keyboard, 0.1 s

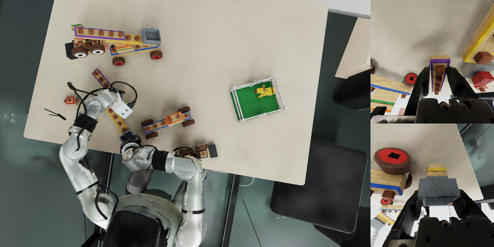R -213 863 -2, -28 88 39, -81 1 -59, 52. L -275 883 173, -9 96 25, -75 10 -65, 31. Camera 935, 0 100 7, 100 0 0

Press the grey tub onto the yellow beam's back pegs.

R> f3 w1 e1 x41 L> x31
